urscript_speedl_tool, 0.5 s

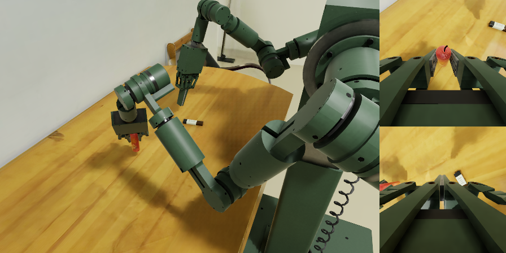R -32 539 932, -25 96 -11, 72 26 65, 0. L -184 571 745, -12 79 60, 98 0 20, 25. Camera 656, 0 58 82, 100 0 0

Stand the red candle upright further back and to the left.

speedl(in_tool([-0.010, 0.061, 0.031, -0.21, -0.03, -0.68]), a=5) # right
rq_move(57) # right
speedl(in_tool([0.024, -0.105, 0.004, 0.00, 0.00, 0.00]), a=5) # left
rq_move(197) # left
